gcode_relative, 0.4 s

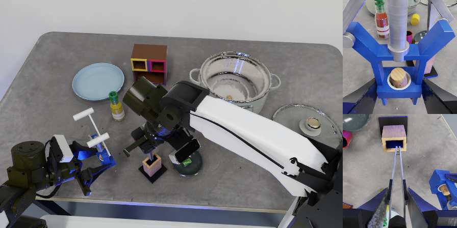R 228 36 189, 22 29 -93, -70 71 5, 22. L 203 159 117, 54 -73 -42, -80 -59 0, 46. Camera -78 -30 726, 58 2 -81, 5 -100 1

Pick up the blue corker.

T1 G91 G1 X-1.8 Y0.3 Z-12.8 A0.0 B-1.2 C1.3 S0.0
T2 G91 G1 X0.0 Y0.0 Z0.0 A0.0 B0.0 C0.0 S0.0
